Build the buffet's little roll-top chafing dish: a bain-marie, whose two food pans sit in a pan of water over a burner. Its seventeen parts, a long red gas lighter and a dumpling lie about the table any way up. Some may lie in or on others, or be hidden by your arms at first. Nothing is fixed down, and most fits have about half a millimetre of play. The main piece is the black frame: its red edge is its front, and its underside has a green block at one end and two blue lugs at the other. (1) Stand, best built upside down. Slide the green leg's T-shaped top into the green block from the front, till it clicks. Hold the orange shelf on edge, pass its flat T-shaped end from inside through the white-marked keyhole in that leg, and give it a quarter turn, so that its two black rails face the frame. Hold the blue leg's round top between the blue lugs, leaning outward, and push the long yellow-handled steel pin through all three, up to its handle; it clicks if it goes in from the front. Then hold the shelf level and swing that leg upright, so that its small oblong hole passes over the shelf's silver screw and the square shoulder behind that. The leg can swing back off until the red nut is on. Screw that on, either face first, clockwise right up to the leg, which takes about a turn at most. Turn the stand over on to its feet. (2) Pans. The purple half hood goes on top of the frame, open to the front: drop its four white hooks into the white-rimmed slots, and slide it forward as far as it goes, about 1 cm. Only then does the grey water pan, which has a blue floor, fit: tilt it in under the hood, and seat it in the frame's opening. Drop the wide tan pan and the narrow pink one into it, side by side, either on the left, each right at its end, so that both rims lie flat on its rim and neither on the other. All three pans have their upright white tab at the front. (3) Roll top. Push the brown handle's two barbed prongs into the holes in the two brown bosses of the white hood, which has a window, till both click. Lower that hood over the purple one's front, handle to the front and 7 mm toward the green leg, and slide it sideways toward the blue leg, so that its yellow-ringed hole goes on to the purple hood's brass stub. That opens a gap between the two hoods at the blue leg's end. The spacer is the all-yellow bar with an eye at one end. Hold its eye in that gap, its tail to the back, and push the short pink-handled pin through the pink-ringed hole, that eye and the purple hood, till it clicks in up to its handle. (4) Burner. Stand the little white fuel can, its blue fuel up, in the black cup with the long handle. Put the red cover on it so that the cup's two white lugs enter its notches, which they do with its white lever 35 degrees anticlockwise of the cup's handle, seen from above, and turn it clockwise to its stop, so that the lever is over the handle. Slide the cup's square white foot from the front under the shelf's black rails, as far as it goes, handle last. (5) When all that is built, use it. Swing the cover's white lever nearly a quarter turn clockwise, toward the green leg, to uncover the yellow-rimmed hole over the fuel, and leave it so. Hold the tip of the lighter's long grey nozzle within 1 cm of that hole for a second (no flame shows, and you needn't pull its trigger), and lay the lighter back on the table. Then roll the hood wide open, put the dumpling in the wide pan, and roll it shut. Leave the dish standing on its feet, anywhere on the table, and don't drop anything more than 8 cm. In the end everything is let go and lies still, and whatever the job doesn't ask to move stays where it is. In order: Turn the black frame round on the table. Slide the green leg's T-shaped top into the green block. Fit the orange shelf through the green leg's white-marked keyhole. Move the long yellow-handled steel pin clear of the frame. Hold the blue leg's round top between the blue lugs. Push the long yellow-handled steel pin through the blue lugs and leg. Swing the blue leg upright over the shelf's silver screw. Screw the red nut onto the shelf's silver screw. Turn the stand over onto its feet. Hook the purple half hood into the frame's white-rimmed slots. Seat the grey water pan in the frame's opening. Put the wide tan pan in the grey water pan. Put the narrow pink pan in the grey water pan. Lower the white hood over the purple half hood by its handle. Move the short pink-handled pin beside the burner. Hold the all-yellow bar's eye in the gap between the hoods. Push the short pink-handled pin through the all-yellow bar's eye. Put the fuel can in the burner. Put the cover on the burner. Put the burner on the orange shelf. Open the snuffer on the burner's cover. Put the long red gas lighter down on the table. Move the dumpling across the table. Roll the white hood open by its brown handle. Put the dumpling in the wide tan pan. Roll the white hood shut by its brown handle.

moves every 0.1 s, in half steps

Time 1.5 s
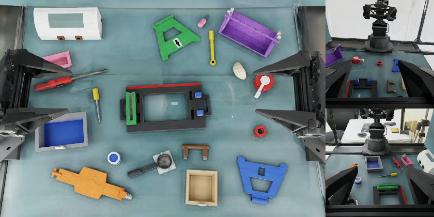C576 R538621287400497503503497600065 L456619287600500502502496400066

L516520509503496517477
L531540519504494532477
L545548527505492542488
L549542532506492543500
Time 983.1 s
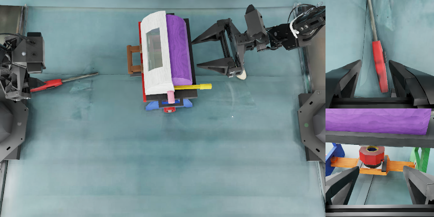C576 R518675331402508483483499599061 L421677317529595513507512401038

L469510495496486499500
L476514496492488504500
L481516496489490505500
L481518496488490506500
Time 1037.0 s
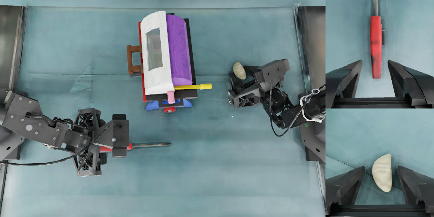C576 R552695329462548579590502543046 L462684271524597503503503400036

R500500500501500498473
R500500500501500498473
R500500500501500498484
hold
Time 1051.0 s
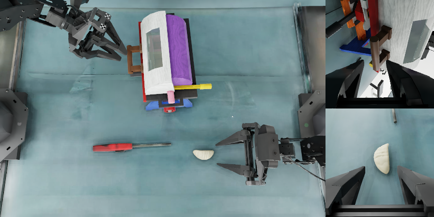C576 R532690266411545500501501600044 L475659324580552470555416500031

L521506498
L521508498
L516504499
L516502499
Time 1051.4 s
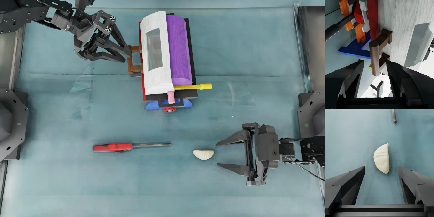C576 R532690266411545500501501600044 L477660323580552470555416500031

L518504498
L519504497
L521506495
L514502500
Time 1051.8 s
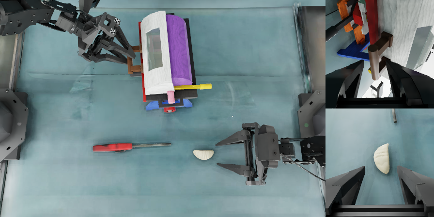C576 R532690266411545500501501600044 L479662322580552470555416500031

L509498501
L506498502
L506496502
L506498502
L506498502
L506498502
L506496502
L506496502
L504498501
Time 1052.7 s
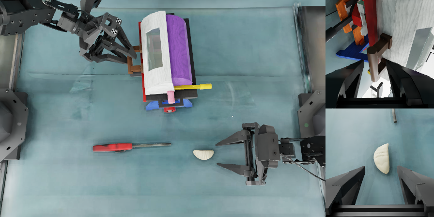C576 R532690266411545500501501600044 L480662323580552470554416500031

hold
hold
hold
hold
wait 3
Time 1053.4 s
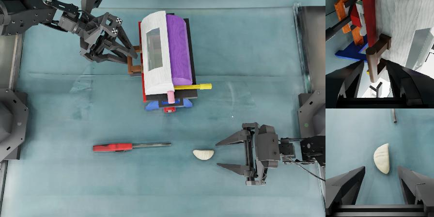C576 R532690266411545500501501600044 L480662323580551470554416501031

L501482498499500509485
L504462498499500519485
L508446499501500523492
L514440500504500522500
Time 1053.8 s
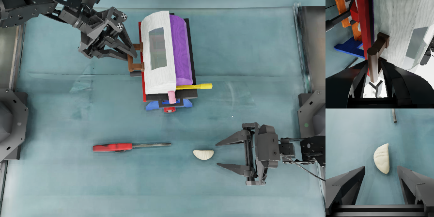C576 R532690266411545500501501600044 L481657322574560469564423504017

L520440502504502522500
L525442503504502522500
L530446506504502522500
L533452506504502522500
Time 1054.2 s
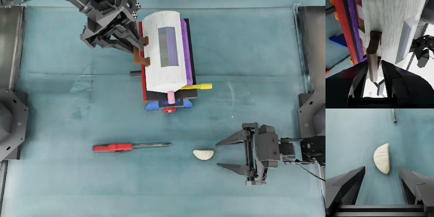C576 R532690266411545500501501600044 L485648322565568468573432504017

L537464506504502525500
L541468507502500526500
L546472508502500526500
L547476506503500524500
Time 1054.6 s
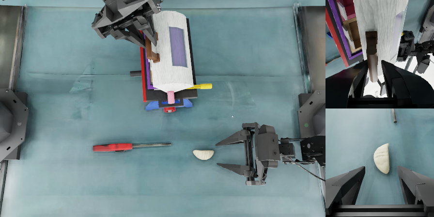C576 R532690266411545500501501600044 L494643323552579467584446503017

L545482509502500521500
L540486506502500518500
L531488507501498516500
L520490507503498510500
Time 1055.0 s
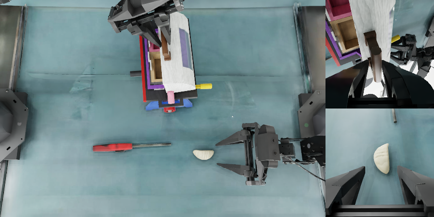C576 R532690266411545500501501600044 L500641323542584466590456503017

L515492506503498507500
L515492506503498507500
L517492507503498507500
L517494507503496507500
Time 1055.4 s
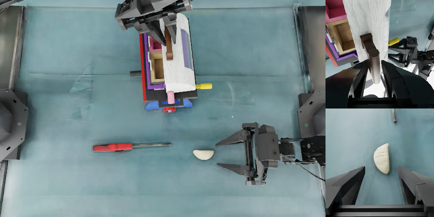C576 R532690266411545500501501600044 L503641323537586466592461502017

L517492504501496506500
L517492504501498506500
L511490505
L507490505
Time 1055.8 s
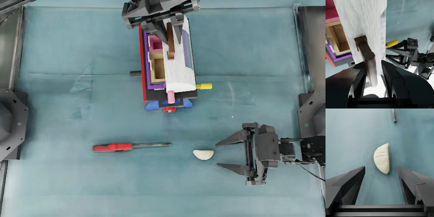C576 R532690266411545500501501600044 L505642324534587465593464502017

L502488504
L500488503
L500488503
L501488506
L501488506
L500490503
L501488506
L501488506
L501488506
L500488503
L499488504
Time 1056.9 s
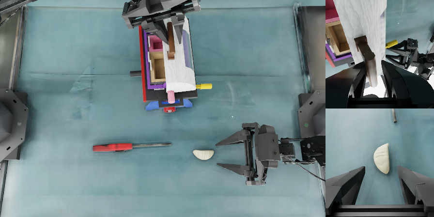C576 R532690266411545500501501600044 L505642324534587465594465502017

L500488503
L500490503
L500488503
L500490503
L500490503
L500490503
L500488503
L500490503
L500490503
L500490503
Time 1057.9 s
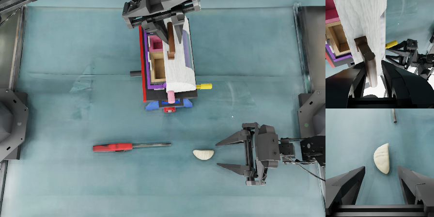C576 R532690266411545500501501600044 L506642324534587465594465503017

R523482477 L490466510501498498528
R545462453 L480442518501498498528
R562446429 L479424505507508497516
R567444425 L481416492513516495500
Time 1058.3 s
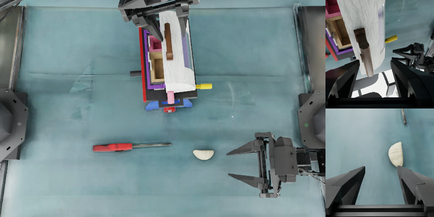C576 R540683257410544500500499600044 L504636324532588465594466499043

R562450439 L494428464517522493500
R556456444494504498500 L507444441519528491500
R542460451493504500500 L510460436516528491500
R539458447494502501500 L511470435516528491500
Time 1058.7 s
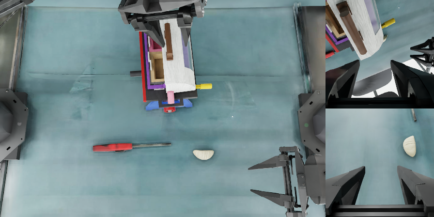C576 R549677249411545500500499600044 L505630316529590468592465484043

R541456445 L514476439517528493500
R538458446 L513478446517526493500
R542458444 L516488443517526493500
R544454441 L517498441516528494500
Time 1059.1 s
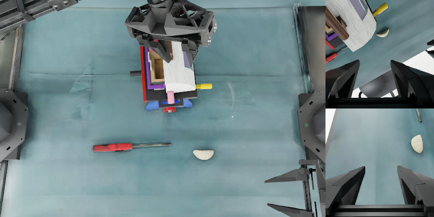C576 R557669241410544501501499600044 L508629305526592472586465463043

R540456443 L517504448513526495500
R525470461 L522516444516528494500
R509482477 L524526441519530494500
R499490487 L519522455515524496500
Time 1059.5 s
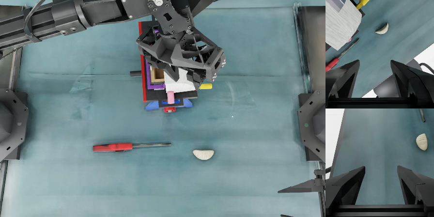C576 R561666236410544502501499600044 L512631294524594476577466445043

R499490484 L520532451515526496500
R498490486 L520542453517530497500
R499490484 L516534463514524498500
R499492487 L514544459514526498500
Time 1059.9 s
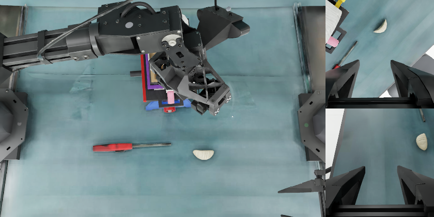C576 R561666236410544502501499600044 L515637287522595479567470432043

R500492486 L517552458517530497500
R499492487 L513546468514524498500
R498490486 L511554464514524498500
R498490486 L512562465517528497500
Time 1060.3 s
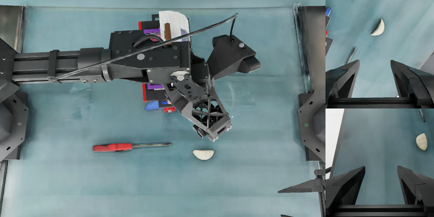C576 R561666236410544502502499600044 L518645279522596484552475419043

R499490484 L510554475516524499500
R499490484 L508558474516526499500
R498490486 L511566474518530498500
R498490486 L508558479514524498500
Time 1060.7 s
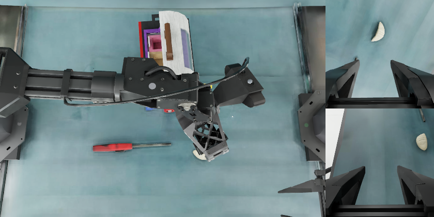C576 R561666236410544502502499600044 L521655273522597489537482409043

R498490486 L507562480516524499500
R498490486 L508568481517530497500
R498490486 L505560486516524499500
R498492489 L505560486514524498500
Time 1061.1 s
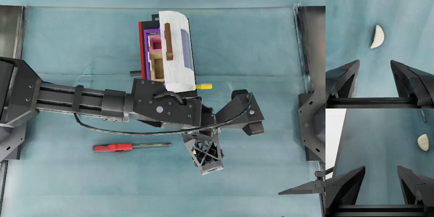C576 R561665235410544501501500600044 L523664270522597494524488404043

R500496493 L505558489514524498500
R501498496 L504558488514524498500
L501538496510516500500
L500532497508512499500
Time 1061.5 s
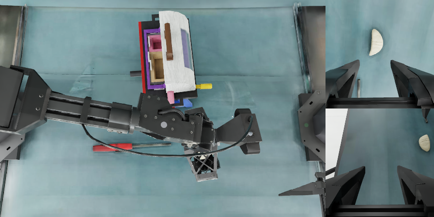C576 R561665235410544501501501600044 L524673267523597497510495401043

L500530500508512499500
L498532499508512499500
L498526499507510500500
L497522498507510500500
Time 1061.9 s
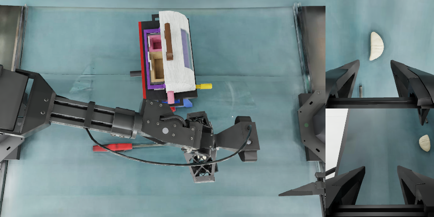C576 R561664235410544500501501600044 L525678267523597500503499400043

L496520499507510500500
L499518502506508499500
L497520500506508499500
L496518502506506499500
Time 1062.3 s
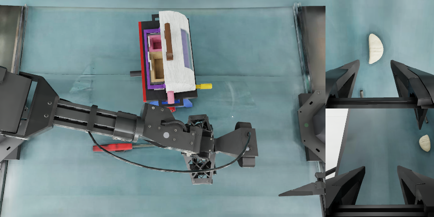C576 R561664235410544500501501600044 L525681266524597501499501400043

L496510502
L496506502
L496504502
L495502504
L495502504
L495502504
L495502504
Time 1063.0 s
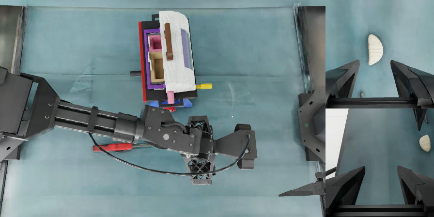C576 R561664234410544500501501600044 L525682266524597502498502400043

L495502504
L498498503
L499496502
L500494500
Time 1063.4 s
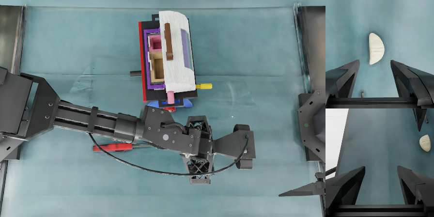C576 R561664234410544500501501600044 L525683266524597502497503400043

L500494500
L500494500
L506510499506502499500
L510524497510502497500
L509530494510502497500
L510524492507502497500
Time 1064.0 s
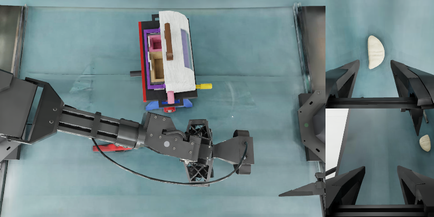C576 R561664234410544500501501600044 L525686266524597506496507400043

L510522497506500499500
L512518501
L514508500502498497500
L514506500
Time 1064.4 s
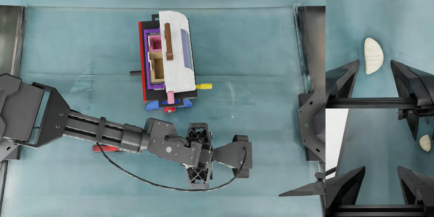C576 R561664234410544500501501600044 L526691266523597509494510401043

L514508500
L515506503
L514504500
L512498501
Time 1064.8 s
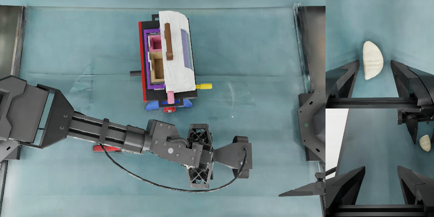C576 R561664234410544500501501600044 L526694266523597509494511401043

L510494500
L510492500
L510492500
L510492500
L508492499
L507492500
L508492499
L508492499
L508492499
L509492501
L509492501
L507492500
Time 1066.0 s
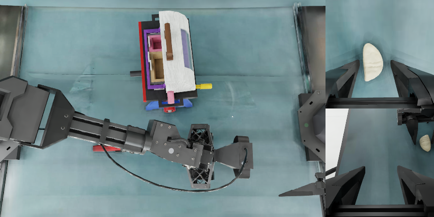C576 R561664234410544500501501600044 L527693265524597509495511401043

L504496501
L503496500
hold
L503496500
L503496500
L503496500
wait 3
L500500500501500498474
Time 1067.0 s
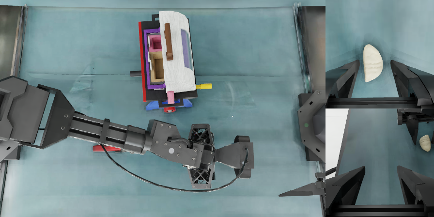C576 R561664234410544500501501600044 L527693265525596509495510401043

L500498500501500498474
L498500499500500500485
L497500500499500502495
L497502500499500502495
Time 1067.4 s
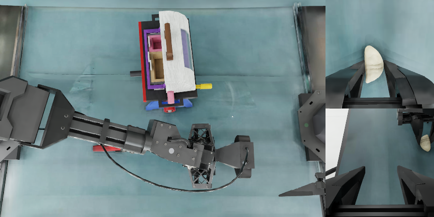C576 R561664234410544500501501600044 L528693265526596509496511401023

L497498500500500500495
L497502500502500501505
hold
L496502502
hold
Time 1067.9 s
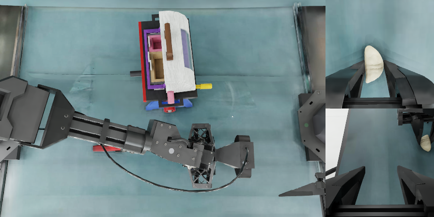C576 R561664234410544500501501600044 L528693266526596510496511401023

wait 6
L498478499
L498456499
L497418493499500494500
L499384484496500488500
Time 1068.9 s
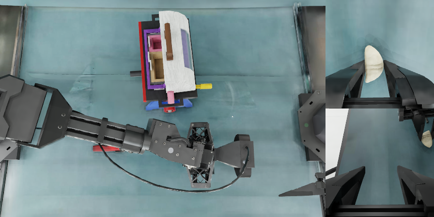C576 R561664234410544500501501600044 L526688266524597510496512401023

L493356483495500479500
L481356485495500479500
L467362494497498481500
L460368501497498481500
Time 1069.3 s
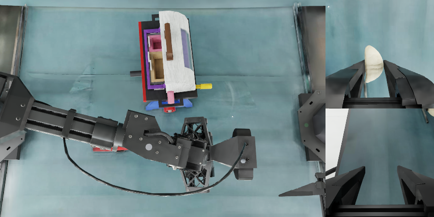C576 R561664234410544500501501600044 L523665264534594508498510400023

L447376517497498481500
L439384528497498481500
L431400547498498482500
L427414566498496482500
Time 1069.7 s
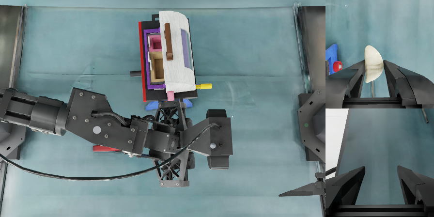C576 R561664234410544500501501600044 L512646268544589507500508400023

L434440573497496483500
L442464576498496486500
L446478570498498489500
L452488569498498489500
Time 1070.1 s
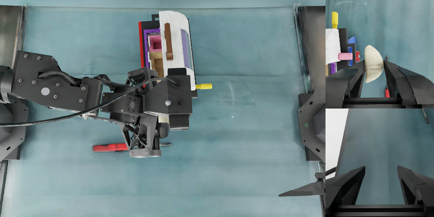C576 R561664234410544500501501600044 L501638280552585506502506400023

L455496571498498489500
L458500573498498489500
L462508576498496489500
L467514579498496489500
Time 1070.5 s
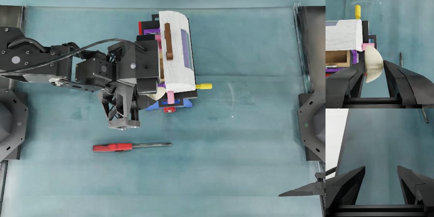C576 R561664234410544500501501600044 L494637292558581506503506400023

L468518580497496490500
L474522582497496490500
L482526582497496490500
L487530578495496489500
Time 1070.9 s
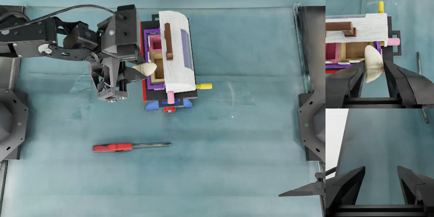C576 R561664234410544500501501600044 L489639306564577507504506400023

L489522554495496494500
L502528543495496497500
L512532535498498496500
L515540535
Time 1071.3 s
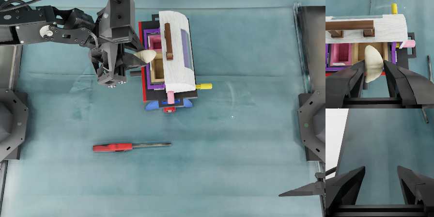C576 R561664234410544500501501600044 L490641314567574507504505400023

L510540531496496499500
L512540521496496502500
L514538512
L515536506
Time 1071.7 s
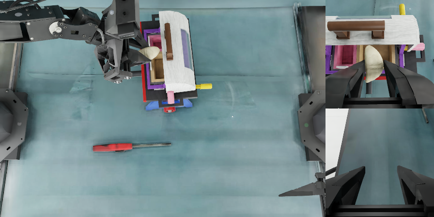C576 R561664234410544500501501600044 L491644317568573507506504400023

L515532506
L517528504
L518524503
L518522503
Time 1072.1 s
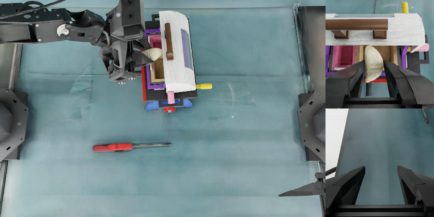C576 R561664234410544500501501600044 L493648317567574507507504400023

L514516500
L512510501
L510506502
L510506502
L510506502
L509508501
L510506502
L510506502
L509508501
L509508501
L510508502
L509508501
L508508503
L509506501
L510506502498500499500
